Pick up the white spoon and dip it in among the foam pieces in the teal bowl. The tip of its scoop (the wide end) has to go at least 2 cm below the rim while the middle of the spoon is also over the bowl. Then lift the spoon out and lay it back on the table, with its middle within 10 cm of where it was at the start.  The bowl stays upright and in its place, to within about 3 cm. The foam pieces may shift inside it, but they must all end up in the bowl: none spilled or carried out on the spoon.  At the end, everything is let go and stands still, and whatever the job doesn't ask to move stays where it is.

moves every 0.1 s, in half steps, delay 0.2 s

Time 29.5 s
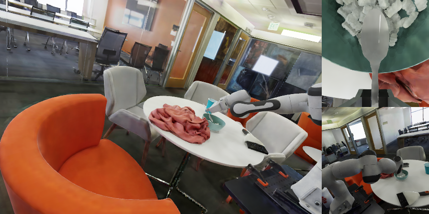C521 R616591545441576529456500410008e718510457

R535470384488500473492
R544492378488500473492
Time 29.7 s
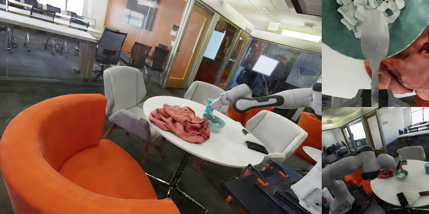C521 R617585538448581526456500410008e719500455

R546516378486500476492
R547520380486500476492
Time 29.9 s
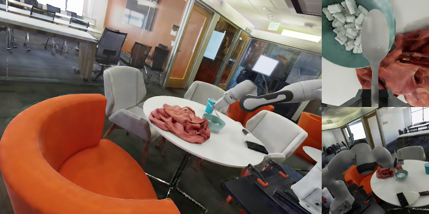C521 R621584525457587522456501410008e721488451

R545524384488500473492e483420464
R543526384490500473492e471424468
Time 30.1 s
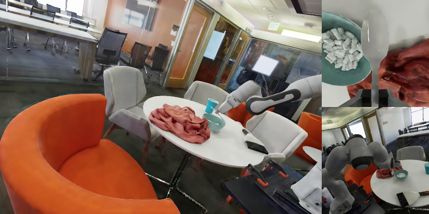C521 R626586512464592517456499410008e721480447

R539534385488500475492
R540542389488500475492
